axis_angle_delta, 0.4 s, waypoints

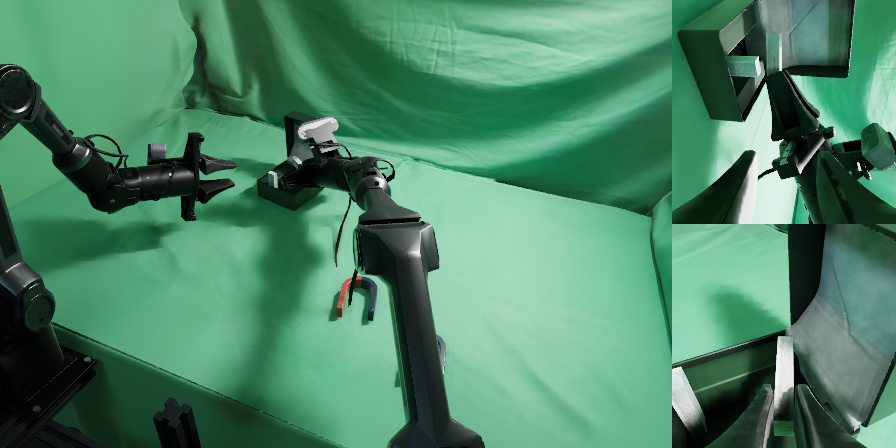R 551 147 67, 50 77 -39, 84 -55 -2, 10. L 399 227 116, 87 -43 -24, 22 -11 97, 30. Camera -304 -330 655, 72 35 -60, 44 -90 1

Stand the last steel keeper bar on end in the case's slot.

right position: -8.5 1.1 5.1; rotation: 0.31 0.31 0.90 19.3; gripper: 0.0
left position: 0.7 0.0 -0.1; rotation: -0.22 0.07 0.97 0.5; gripper: 3.0
